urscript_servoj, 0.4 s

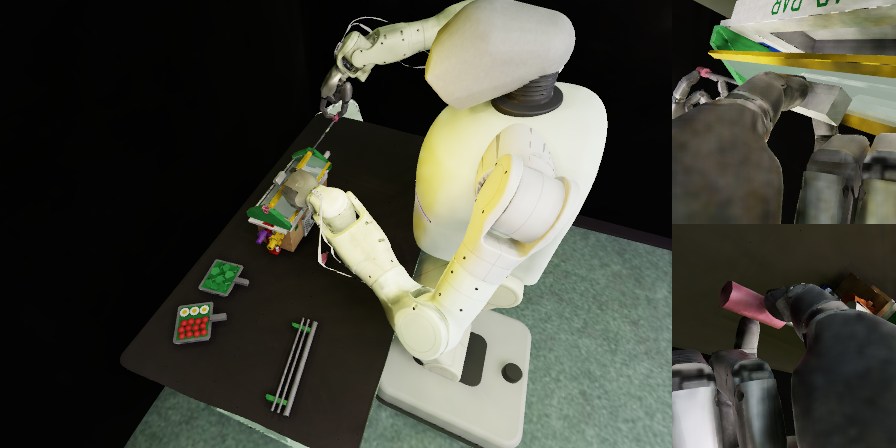R joints 103 -59 -18 82 -83 35 -4, 506 -307 191, -23 18 -96, -96 11 25, 13, tips -29 -86 195, -26 -104 195, -15 -76 100, 4 -80 92, 22 -87 79. L joints 22 -30 59 108 -128 13 -15, 481 27 183, 28 -65 -70, 95 7 31, 12, tips -30 94 190, -30 113 190, -12 79 98, 5 80 91, 24 86 80. Camera 148 690 863, 22 -61 -76, -94 -34 0
servoj([1.7953, -1.0226, -0.3058, 1.4239, -1.4402, 0.6138, -0.0726]) # right
rq_move(219) # right
set_thumb([-0.029, -0.086, 0.195]) # right
set_index([-0.026, -0.104, 0.195]) # right
set_middle([-0.015, -0.076, 0.100]) # right
set_ring([0.004, -0.080, 0.092]) # right
set_little([0.022, -0.087, 0.079]) # right
servoj([0.3867, -0.5239, 1.0236, 1.8812, -2.2299, 0.2265, -0.2603]) # left
rq_move(223) # left
set_thumb([-0.030, 0.094, 0.190]) # left
set_index([-0.030, 0.113, 0.190]) # left
set_middle([-0.012, 0.079, 0.098]) # left
set_ring([0.005, 0.080, 0.091]) # left
set_little([0.024, 0.086, 0.080]) # left

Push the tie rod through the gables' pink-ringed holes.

servoj([1.7889, -0.9969, -0.2945, 1.4494, -1.3990, 0.6144, -0.1366]) # right
rq_move(255) # right
set_index([-0.026, -0.104, 0.196]) # right
servoj([0.3869, -0.5239, 1.0238, 1.8812, -2.2301, 0.2263, -0.2612]) # left
rq_move(255) # left
set_thumb([-0.030, 0.093, 0.190]) # left
